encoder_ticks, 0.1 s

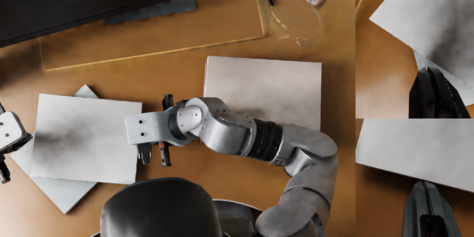R joints -42 -32 49 -25 14 61 42, 197 27 30, -1 61 -79, 100 -1 -2, 0. L joints -7 65 -1 3 -12 12 -72, 234 230 41, 22 -55 -81, -94 -35 -1, 0. Camera 77 -14 965, 16 -3 -99, -17 -99 0
1575,1683,2610,1768,2208,2737,2521,0,1967,2783,2033,2083,1917,2179,1225,0

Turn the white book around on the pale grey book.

1679,1692,2582,1639,2204,2749,2437,0,1818,2713,1930,2190,1938,2141,1165,0
